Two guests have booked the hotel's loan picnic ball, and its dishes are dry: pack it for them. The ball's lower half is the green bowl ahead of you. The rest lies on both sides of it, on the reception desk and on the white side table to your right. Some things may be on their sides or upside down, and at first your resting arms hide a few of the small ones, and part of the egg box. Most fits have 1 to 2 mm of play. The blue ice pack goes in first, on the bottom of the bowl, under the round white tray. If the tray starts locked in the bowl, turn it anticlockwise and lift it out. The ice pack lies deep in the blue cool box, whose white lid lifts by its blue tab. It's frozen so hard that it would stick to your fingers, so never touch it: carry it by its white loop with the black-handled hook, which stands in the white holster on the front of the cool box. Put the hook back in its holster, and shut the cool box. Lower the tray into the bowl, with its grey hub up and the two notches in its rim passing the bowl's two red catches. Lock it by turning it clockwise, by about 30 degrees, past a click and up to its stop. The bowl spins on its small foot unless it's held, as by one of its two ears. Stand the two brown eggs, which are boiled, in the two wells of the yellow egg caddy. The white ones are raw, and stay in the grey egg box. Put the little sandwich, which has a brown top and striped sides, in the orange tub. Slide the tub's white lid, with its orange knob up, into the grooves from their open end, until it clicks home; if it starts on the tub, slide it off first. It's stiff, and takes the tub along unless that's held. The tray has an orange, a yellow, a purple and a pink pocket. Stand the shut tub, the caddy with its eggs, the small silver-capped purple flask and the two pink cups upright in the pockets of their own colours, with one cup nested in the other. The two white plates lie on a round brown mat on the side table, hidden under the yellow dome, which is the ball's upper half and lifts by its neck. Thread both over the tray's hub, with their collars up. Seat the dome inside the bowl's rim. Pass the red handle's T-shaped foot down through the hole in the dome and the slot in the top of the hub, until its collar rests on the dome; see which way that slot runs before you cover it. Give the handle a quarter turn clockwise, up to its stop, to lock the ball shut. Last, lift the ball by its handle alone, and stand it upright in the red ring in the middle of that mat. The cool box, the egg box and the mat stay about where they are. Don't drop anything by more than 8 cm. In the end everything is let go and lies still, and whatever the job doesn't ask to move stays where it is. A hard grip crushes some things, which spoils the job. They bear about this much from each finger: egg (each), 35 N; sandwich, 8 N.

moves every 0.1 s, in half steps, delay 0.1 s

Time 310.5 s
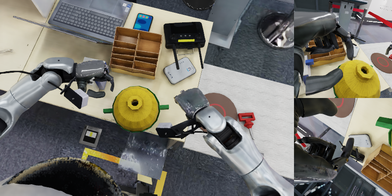C574 R537709300518598507448503585052e587670223 L466690312552569450415542469025e377679283

R612562482505528484500 L494498508
R612562482504528482500
R612560482504526482500
R611558483505526484500
R611558485505528484500
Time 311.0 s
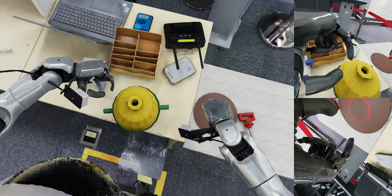C574 R562722297532594508467503594052e591669213 L466690313552570451415542469025e376678284

R609558484505528484500
R607558484505526484500
R605558485505526484500
R580544487504520486500
R554530490503514490500
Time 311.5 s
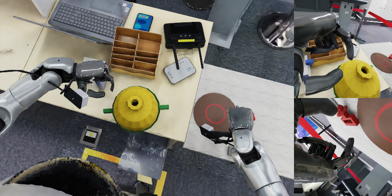C574 R591736294548588503492501600052e591671209 L466690313552570451415542469025e376678284

R527514497502506495500 Le494492506
R508506499 Le494492506
L499498503
hold
L501502496
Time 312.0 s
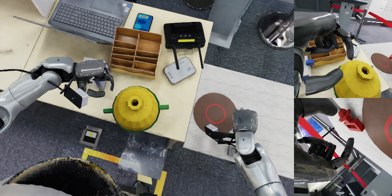C574 R594738293550586503495500600052e590672209 L466690313553570451415542469025e376677285

hold
hold
hold
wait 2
R505510515
R510520530
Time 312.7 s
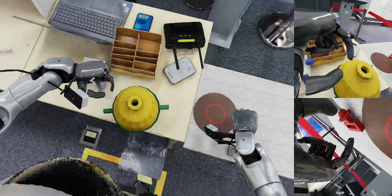C574 R594739294550586503495500600052e589673210 L466690312552570451415542469025e375677285

R509524537
R507524538
R507524527
R510524516
R511526507
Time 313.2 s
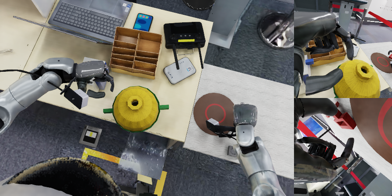C574 R598746301550586503495500600052e583675219 L466690312552570451415542469025e375677285

R512526504
R505514502
hold
hold
hold
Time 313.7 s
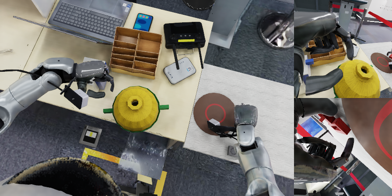C574 R600749301550586503495500600052e580676222 L466690312552570451415542469025e375677285

hold
R499498503501500502460
R498500501499500503460
R500500500500500500471
R500500500500500500471
R500500500500500500471
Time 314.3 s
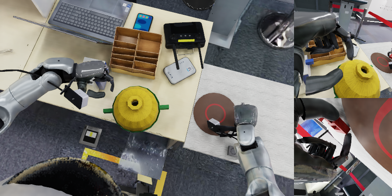C574 R599749301550587503495500600033e581676222 L466690312552570451415542469025e375677285

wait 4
R504496492500496500490
R508492487500492500490
R508496463500476500490
R505500447500462500490
R509502433497458497490
